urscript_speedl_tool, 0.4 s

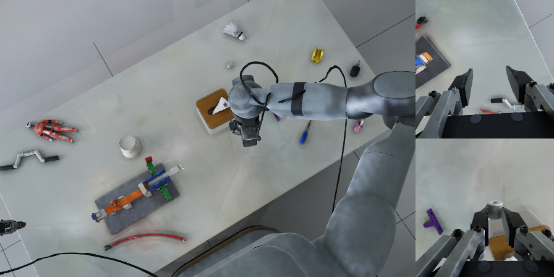R 112 1244 332, 1 100 0, -98 1 -20, 20. L -561 1176 37, 21 97 12, -98 21 0, 44. Camera 1365, 0 97 24, 100 0 0

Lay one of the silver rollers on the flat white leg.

speedl(in_tool([0.037, 0.108, -0.030, 0.01, 0.00, -0.13]), a=5) # right
rq_move(255) # right
speedl(in_tool([0.000, 0.000, 0.000, 0.00, 0.00, 0.00]), a=5) # left
rq_move(142) # left
